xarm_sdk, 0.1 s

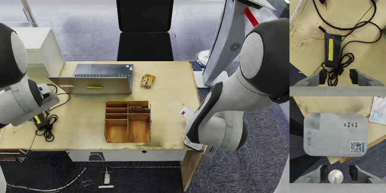R 403 -291 31, 0 -1 -100, 87 -49 1, 42. L 502 453 79, 2 -1 -100, 64 -76 2, 46. Camera -1 5 807, 65 -1 -76, -1 -100 1
right.set_servo_cartesian([402.5, -290.5, 31.0, 179.6, 0.4, 60.8])
right.set_gripper_position(462)
left.set_servo_cartesian([502.1, 453.2, 79.1, 178.8, -0.8, 40.1])
left.set_gripper_position(497)

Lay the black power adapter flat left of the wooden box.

right.set_servo_cartesian([405.8, -286.9, 22.8, 180.2, -0.1, 60.5])
right.set_gripper_position(467)
left.set_servo_cartesian([522.1, 478.1, 69.9, 180.3, -0.1, 38.2])
left.set_gripper_position(638)
